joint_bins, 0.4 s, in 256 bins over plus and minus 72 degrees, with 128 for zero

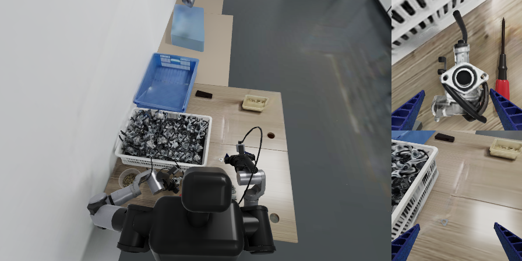R joints -11 -8 -6 -138 -14 87 -93, 443 -226 252, 81 10 -57, 15 -99 3, 103. L joints -22 55 -44 -122 37 65 70, 320 152 64, 32 -27 -91, -65 -76 0, 96. Camera -155 11 1375, 56 0 -83, 2 -100 1

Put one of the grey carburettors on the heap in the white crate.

128 128 128 128 128 128 128 255 127 124 126 135 126 125 130 235
